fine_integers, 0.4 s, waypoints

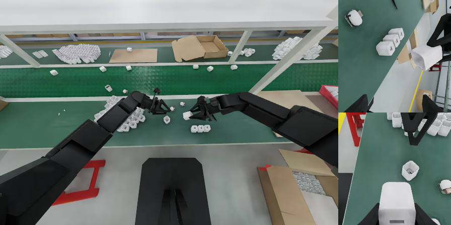R 456 -89 167, 0 82 -57, 100 1 1, 32. L 484 40 153, -17 -87 -46, -27 -40 87, 55. Base. Camera 216 24 602, 50 0 -86, 0 -100 -1
45624,-8852,16688,-16340,-16558,-8647,3248,48370,4004,15333,20064,-3918,-12,5510,0,0,0

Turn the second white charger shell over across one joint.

43422,-14409,13317,-20428,-20534,-3244,2678,49092,3756,12377,24641,-8597,-102,5634,-1,1,-1
